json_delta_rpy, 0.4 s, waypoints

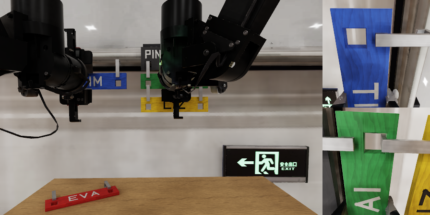R 450 -39 169, 100 -1 -2, -2 -1 -100, 36. L 415 152 166, 100 -1 -2, 2 0 100, 36. Camera -34 -12 114, 100 1 -2, 1 -100 -1

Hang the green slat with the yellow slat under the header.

{"right": {"position": {"x": -12.3, "y": 0.2, "z": -1.2}, "rotation": {"roll": -0.1, "pitch": 0.0, "yaw": -0.2}, "grip": 0.25}, "left": {"grip": 0.25}}
